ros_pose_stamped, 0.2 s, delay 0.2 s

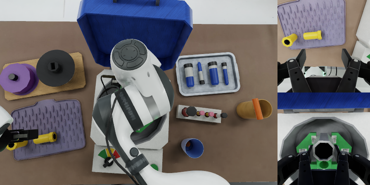R 569 20 182, 0 0 -100, -8 -100 0, 49. L 400 359 272, 0 1 -100, 7 -100 -1, 71. Camera 444 9 851, 16 -2 -99, 0 -100 2
right_pose: {position: {x: 0.5687, y: 0.0199, z: 0.1815}, orientation: {x: -0.999, y: 0.039, z: -0.001, w: 0.001}}
right_gripper: {position: 0.0488}
left_pose: {position: {x: 0.4002, y: 0.3586, z: 0.2723}, orientation: {x: -0.999, y: -0.037, z: 0.002, w: 0.003}}
left_gripper: {position: 0.0710}

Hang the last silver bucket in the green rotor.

right_pose: {position: {x: 0.5688, y: 0.0198, z: 0.1673}, orientation: {x: -0.999, y: 0.039, z: -0.002, w: 0.000}}
right_gripper: {position: 0.0083}
left_pose: {position: {x: 0.4000, y: 0.3583, z: 0.2722}, orientation: {x: -0.999, y: -0.037, z: 0.002, w: 0.002}}
